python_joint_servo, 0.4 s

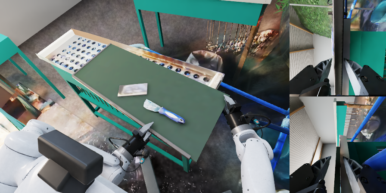R joints -69 -58 56 -62 123 26 21, 582 -148 43, 79 61 -2, -4 3 -100, 33. L joints 73 -35 2 -118 21 59 53, 332 97 58, 98 -21 -5, -5 2 -100, 34. Camera 66 -187 744, 45 44 -78, 47 -85 -21
right.servo_j([-1.198, -1.018, 0.969, -1.077, 2.152, 0.462, 0.374])
right.gripper.move(0.033)
left.servo_j([1.274, -0.618, 0.034, -2.067, 0.369, 1.033, 0.926])
left.gripper.move(0.034)

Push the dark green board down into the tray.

right.servo_j([-1.230, -0.989, 0.975, -1.114, 2.164, 0.456, 0.364])
right.gripper.move(0.034)
left.servo_j([1.329, -0.608, 0.003, -2.077, 0.414, 1.037, 0.919])
